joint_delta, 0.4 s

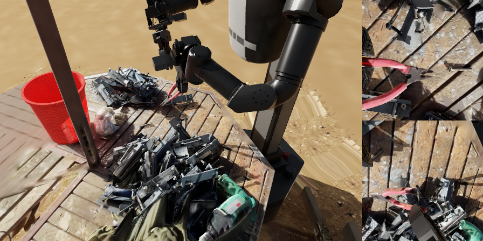R joints 4 -54 6 -112 11 -35 79, 302 -198 265, -3 57 -82, 60 67 44, 40. L joints -33 21 -59 -109 131 23 90, 294 -71 218, 3 -27 -96, 1 -96 27, 12. Camera 621 812 892, -26 -70 -67, -94 35 0

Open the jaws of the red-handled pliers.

R496504505497504506501499 L448485449526531435483488
